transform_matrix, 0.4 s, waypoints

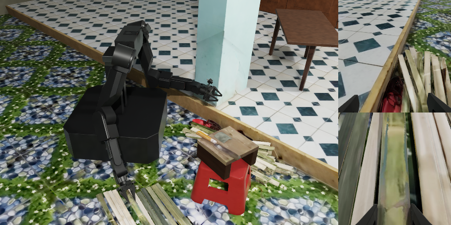R 199 -610 51, 48 -63 -62, -80 -60 -1, 33. L 669 91 317, 90 -39 -18, -40 -92 1, 69. Base. Camera 524 -1715 1412, -9 82 -56, 99 10 0
right matrix: 0.365 -0.799 0.477 0.199 -0.496 -0.601 -0.627 -0.610 0.788 -0.008 -0.616 0.051; gripper: 0.033
left matrix: 0.169 -0.398 0.902 0.669 -0.063 -0.917 -0.393 0.091 0.984 0.009 -0.180 0.317; gripper: 0.069
base: 0.000 0.000 0.000

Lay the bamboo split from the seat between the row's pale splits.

right matrix: 0.365 -0.798 0.480 0.200 -0.494 -0.603 -0.627 -0.609 0.789 -0.009 -0.614 0.042; gripper: 0.000
left matrix: 0.173 -0.397 0.901 0.669 -0.065 -0.918 -0.392 0.091 0.983 0.009 -0.185 0.304; gripper: 0.070
